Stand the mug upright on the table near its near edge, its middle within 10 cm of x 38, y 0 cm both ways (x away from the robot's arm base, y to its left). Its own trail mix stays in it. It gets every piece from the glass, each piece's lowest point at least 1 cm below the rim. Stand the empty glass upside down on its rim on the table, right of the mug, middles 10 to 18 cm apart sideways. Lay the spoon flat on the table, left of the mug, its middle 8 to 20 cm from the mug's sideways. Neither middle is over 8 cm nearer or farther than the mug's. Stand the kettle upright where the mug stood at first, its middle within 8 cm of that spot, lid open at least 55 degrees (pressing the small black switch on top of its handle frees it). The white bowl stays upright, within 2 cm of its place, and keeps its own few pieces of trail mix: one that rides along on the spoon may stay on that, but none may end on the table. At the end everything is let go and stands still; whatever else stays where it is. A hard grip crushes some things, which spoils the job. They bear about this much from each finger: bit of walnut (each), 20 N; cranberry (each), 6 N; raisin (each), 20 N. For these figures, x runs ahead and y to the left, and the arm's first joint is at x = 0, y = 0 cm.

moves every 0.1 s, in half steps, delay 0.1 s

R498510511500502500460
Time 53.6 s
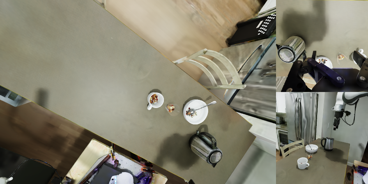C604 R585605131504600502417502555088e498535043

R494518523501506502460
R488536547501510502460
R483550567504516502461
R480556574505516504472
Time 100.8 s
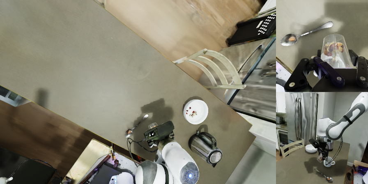C604 R557666165501600497594500534069e517533078

hold
hold
R501498502512502504490
R501496502524502508490
R504494499538500510490
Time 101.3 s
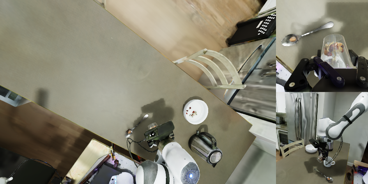C604 R557666165498600499594502534069e517533077

R508492490547500512490
R509490484550500509490
R508488480552500508490
R508488480548500506490
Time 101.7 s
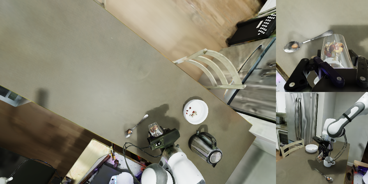C604 R557665166488597521594504534069e515532073

R507488478543500507490
R510488479539502505490
R513488479539502505490
R514490478537504504490
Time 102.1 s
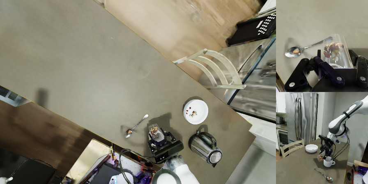C604 R557663165481588544594503535069e515532067

R513492477535502505490
R510492476534502508490
R509492477533502509490
R508492476530502509490
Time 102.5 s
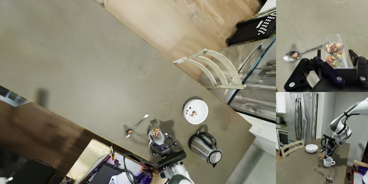C604 R558662164477576560594501535069e516532064

R508494476530502509490
R508496473528502510490
R509498470528502510490
R512502468528504510490
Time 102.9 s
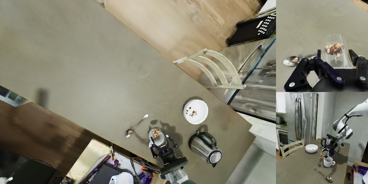C604 R558659163472563573594500535069e518532063

R514506467530504511490
R514512464531504513490
R516518463531504513490
R516524463529504514490
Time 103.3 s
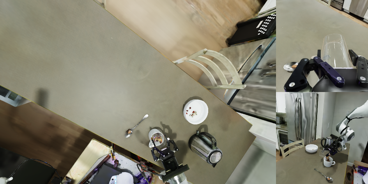C604 R559656161469545584594498535069e521532063

R514528464526504514490
R511532470512504511490
R508534476503502508490
R503532483495502506490
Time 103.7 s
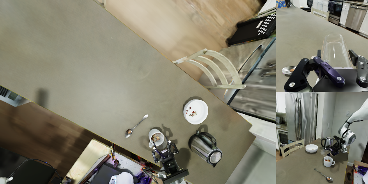C604 R560655158468529590594497534069e526533068

R504526488493500505490
R505524487493502505490
R505524487492502506490
R504524488493500505490
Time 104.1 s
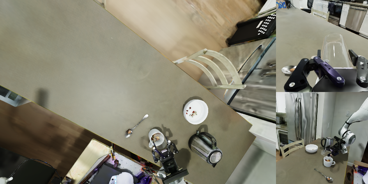C604 R560656158468529590594497534069e528533070

R500518490493500505490
R497510495
R496504498
hold
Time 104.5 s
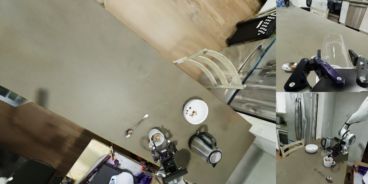C604 R561659156469530590594499533069e529534072

hold
hold
hold
hold
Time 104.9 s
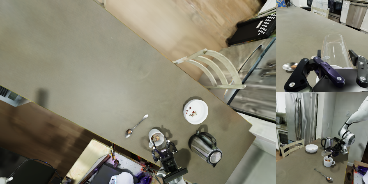C604 R561659157468531590594500534069e529534072

hold
hold
hold
hold
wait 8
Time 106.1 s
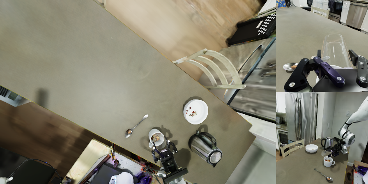C604 R561659157468531590594500534069e528534071

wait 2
R501478494488500496490
R505454489477500491490
R526446475467498486490
R542442459464498483490
R537456462474500486490
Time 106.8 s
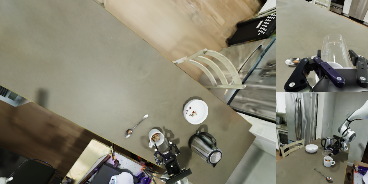C604 R563656154467544584593501536069e523532063

R547478456477500487490
R550502449475498488490
R557520442470496489490
R543518461478496493490
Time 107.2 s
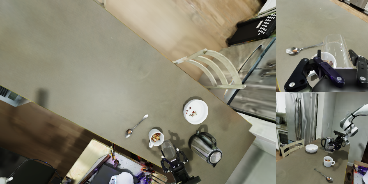C604 R571652146471558576593499536069e515532053

R550516463478496493490
R555520460476496492490
R566524451472494490490
R551520465477494494490
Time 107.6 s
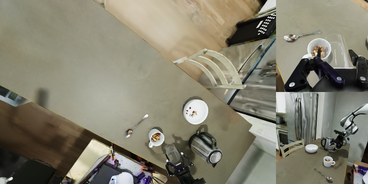C604 R579654137474568568593498537069e514532052

R553528464477494494490
R556538462474494494490
R565546453468494493490
R550540466476494497490
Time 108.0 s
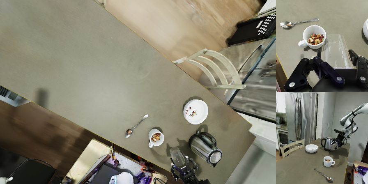C604 R587655130478577560592497538069e515532054

R542558473479494497490
R539576479482494498490
R534584479482492498490
R524598486486492500490
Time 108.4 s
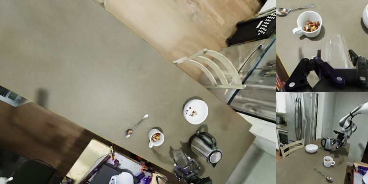C604 R594661124481583552592498538069e519532058

R518602495491490501490
R512598504496492501490
R508578509498492501490
R508570512498492501490
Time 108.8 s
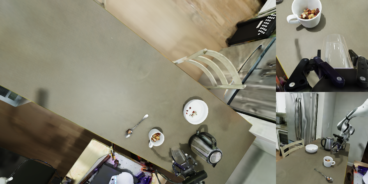C604 R596672121480586548592500539069e526533066

R507560514500494500490
R507556517502494499490
R504552517502494499490
R503546515500494500490
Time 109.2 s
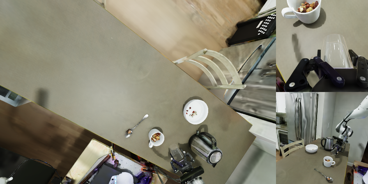C604 R596678121480586547592500539069e531534071

R503544515500494500490
R503542515500494500490
R503540515502494499490
R502536513502494499490
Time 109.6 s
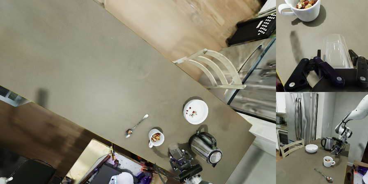C604 R596681121480586547592500539069e534535074

R502530513502494499490
R502526513502494499514
R500522514502494499514
R500522514502494499514
